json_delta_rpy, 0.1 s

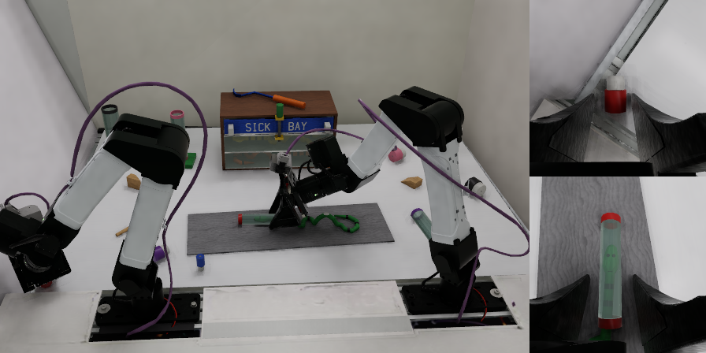R 267 45 25, 4 90 -43, 100 -5 -2, 51. L 90 541 19, 60 42 -68, 57 -82 0, 43. Camera -765 120 822, 83 -5 -55, -5 -100 0

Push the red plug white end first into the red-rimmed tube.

{"right": {"grip": 0.49}, "left": {"position": {"x": -0.1, "y": -0.6, "z": -0.2}, "grip": 0.44}}
